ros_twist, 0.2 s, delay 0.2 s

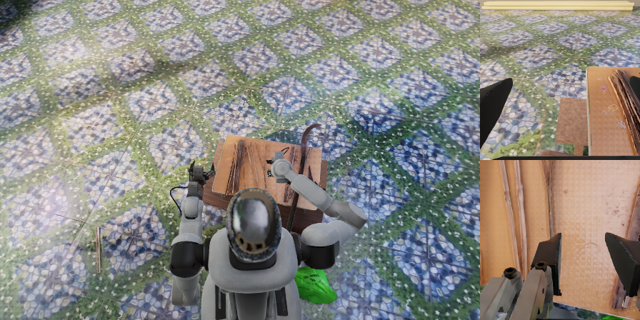R 484 -161 126, 37 -1 -93, -3 -100 -1, 39. L 539 212 210, 96 -14 -25, -15 -99 -1, 98. Camera -176 27 1479, 49 0 -87, -5 -100 -2

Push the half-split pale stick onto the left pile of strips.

right_twist: {linear: {x: 0.064, y: 0.059, z: -0.110}, angular: {x: 0.03, y: 0.24, z: 0.08}}
right_gripper: {position: 0.030}
left_twist: {linear: {x: 0.000, y: 0.000, z: 0.000}, angular: {x: 0.00, y: 0.00, z: 0.00}}
left_gripper: {position: 0.098}
